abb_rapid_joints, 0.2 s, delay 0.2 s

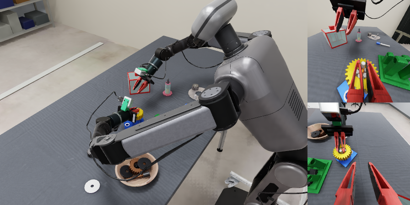R joints 25 147 -82 -1 -30 -24, 504 -27 155, 21 79 -58, 98 -19 9, 29. L joints -11 143 -97 -67 39 102, 444 69 107, -4 -96 -28, -100 3 2, 9. Camera -140 808 906, 42 -66 -63, -84 -54 0
T_ROB_R: MoveAbsJ [25.0,147.1,-81.7,-1.2,-30.5,-24.5], vmax, fine, tool0;
T_ROB_R: g_MoveTo 29.1;
T_ROB_L: MoveAbsJ [-11.5,142.5,-96.9,-67.2,39.1,102.4], vmax, fine, tool0;
T_ROB_L: g_MoveTo 9.1;

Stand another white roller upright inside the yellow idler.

T_ROB_R: g_MoveTo 29.5;
T_ROB_L: MoveAbsJ [-11.2,142.5,-97.0,-67.2,39.2,102.5], vmax, fine, tool0;
T_ROB_L: g_MoveTo 24.1;
